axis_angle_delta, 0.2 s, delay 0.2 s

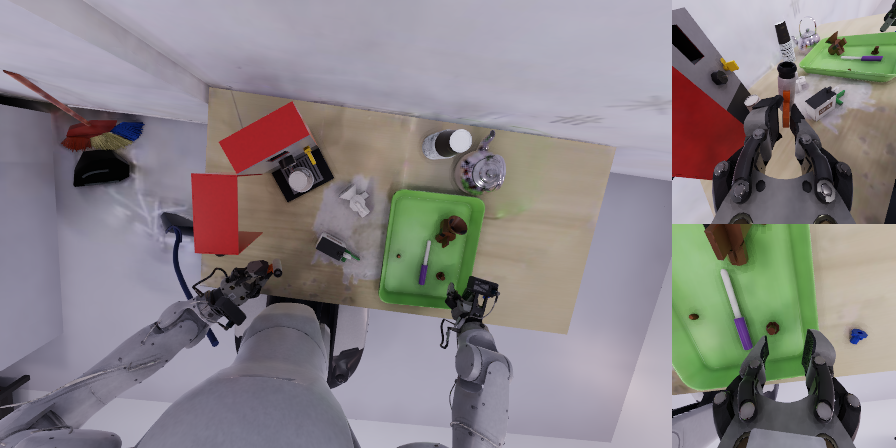R 134 -466 87, 41 -7 -91, -19 -98 -1, 45. L 171 73 198, 62 -77 -12, -77 -57 -29, 8. Camera 435 -65 912, -18 -3 -98, 11 -99 1

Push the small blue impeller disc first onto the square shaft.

right position: -3.8 -9.4 -1.4; rotation: -0.25 -0.91 -0.32 16.7; gripper: 4.6
left position: 0.0 0.0 0.0; rotation: -0.91 0.11 -0.41 0.1; gripper: 0.0
